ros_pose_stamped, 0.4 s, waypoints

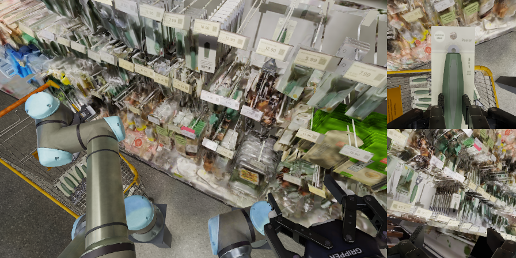R -41 -135 1504, 93 18 -33, -26 94 -23, 88. L 270 458 1102, 27 3 -96, -67 -71 -21, 26. Camera -153 29 1822, 56 1 -83, 4 -100 1
right_pose: {position: {x: -0.0413, y: -0.1355, z: 1.5045}, orientation: {x: -0.176, y: 0.795, z: -0.018, w: 0.580}}
right_gripper: {position: 0.0876}
left_pose: {position: {x: 0.2703, y: 0.4578, z: 1.1023}, orientation: {x: -0.918, y: 0.373, z: -0.119, w: 0.067}}
left_gripper: {position: 0.0261}

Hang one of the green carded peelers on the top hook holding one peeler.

right_pose: {position: {x: -0.0412, y: -0.1354, z: 1.5045}, orientation: {x: -0.176, y: 0.795, z: -0.018, w: 0.580}}
left_pose: {position: {x: 0.3748, y: 0.3282, z: 1.1452}, orientation: {x: -0.865, y: 0.407, z: -0.283, w: 0.080}}
left_gripper: {position: 0.0000}
